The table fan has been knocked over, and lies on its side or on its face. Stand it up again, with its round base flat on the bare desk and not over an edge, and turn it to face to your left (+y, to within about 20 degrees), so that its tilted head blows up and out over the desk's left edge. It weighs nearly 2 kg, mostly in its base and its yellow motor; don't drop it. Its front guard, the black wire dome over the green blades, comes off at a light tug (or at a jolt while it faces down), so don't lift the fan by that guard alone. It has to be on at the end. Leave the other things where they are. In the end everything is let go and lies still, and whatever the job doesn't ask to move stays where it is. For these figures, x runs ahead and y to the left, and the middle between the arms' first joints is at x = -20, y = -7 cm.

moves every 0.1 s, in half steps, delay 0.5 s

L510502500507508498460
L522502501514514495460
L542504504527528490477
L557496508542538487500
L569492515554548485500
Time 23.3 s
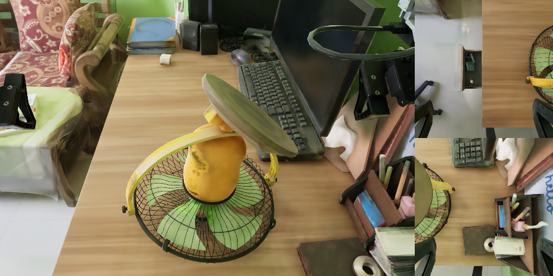C541 R564567340496589545600502504098 L428567333499589546600498505098

L574486521560554483500
L580482527566560482500
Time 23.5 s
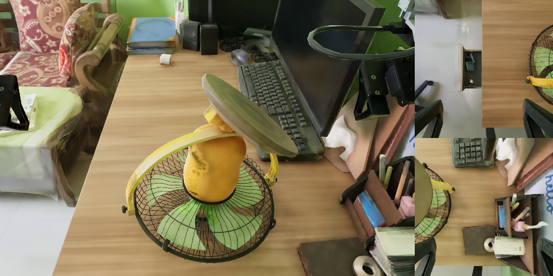C541 R564567340496589545600502504098 L428569332500589546600498504059

L581480529569562482500
L584476525570564483500
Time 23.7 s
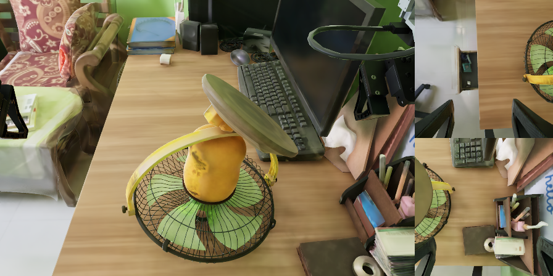C541 R564567340496589545600502504098 L432571331506586550600494497056

L585472524570564483500
L584470521570566483500
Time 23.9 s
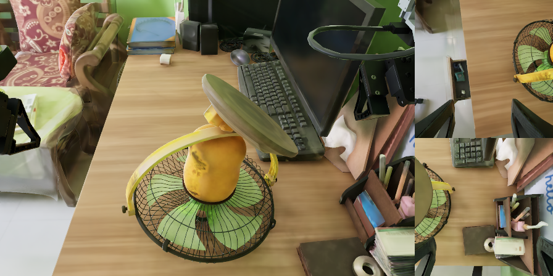C541 R564567340496589545600502504098 L436572330513581557599492489056

L584472515570566483500
L586476512569570485500
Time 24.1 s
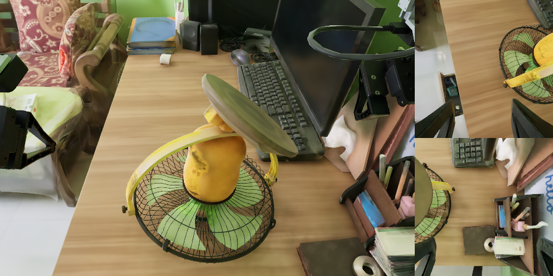C541 R564567340496589545600502504098 L441574331525573564596489475056

L587478508568572486500
L584480508560570490500
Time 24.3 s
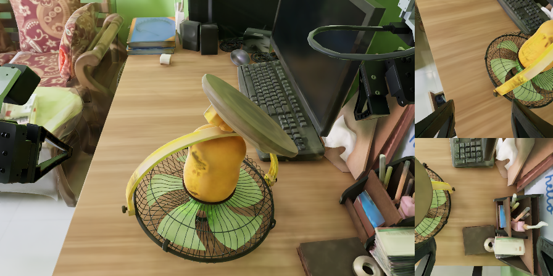C541 R564567340496589545600502504098 L448576332541560569590488457056

L578488509553566493500
L564492508541556496500
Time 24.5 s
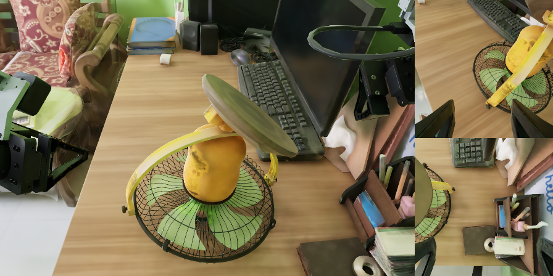C541 R564567340496589545600502504098 L454578333553549570583490445056

L552498507531546498500
L533492502524530501500
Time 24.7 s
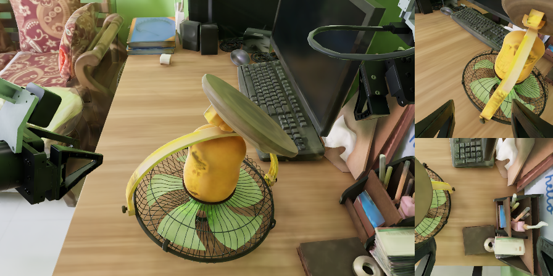C541 R564567340496589545600502504098 L459579334565537566573494432056

L520484497520518500500
L511476496518512499500
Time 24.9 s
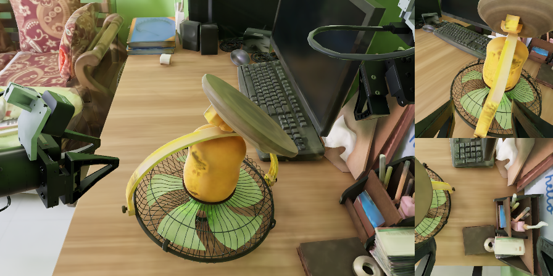C541 R564567340496589545600502504098 L465581335576530558561499421056

L509478494514510498500
L509480494511510498500
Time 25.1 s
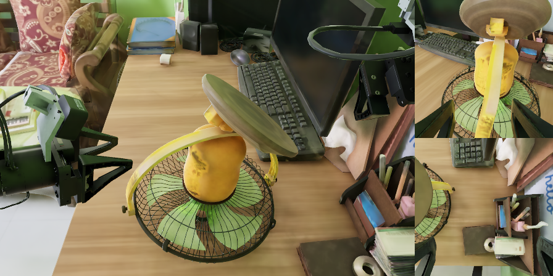C541 R564567340496589545600502504098 L469582336582526550552503414056

L508482493510508497500
L505484496507506498500
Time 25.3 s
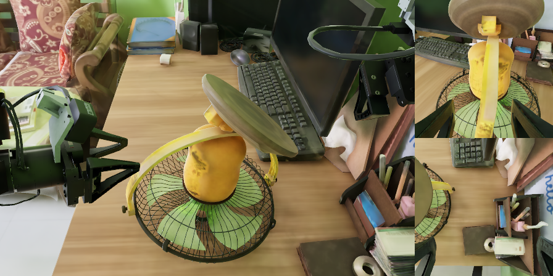C541 R564567340496589545600502504098 L471583337584526548549504413056

L504486498506504499500
L503490500
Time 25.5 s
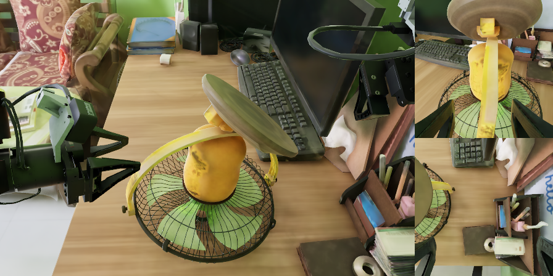C541 R564567340496589545600502504098 L471583337584525548548507412056

L502492501
L500496500
